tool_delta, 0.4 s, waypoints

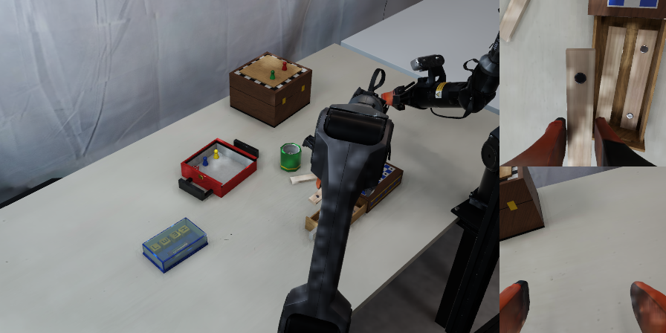R 359 764 1215, -56 45 69, 82 20 53, 71. L 155 774 889, -21 96 19, 73 28 -62, 18. Camera 870, 0 63 78, 100 0 0

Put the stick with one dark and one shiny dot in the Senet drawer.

R499500500501500499501 L513520524506502508487
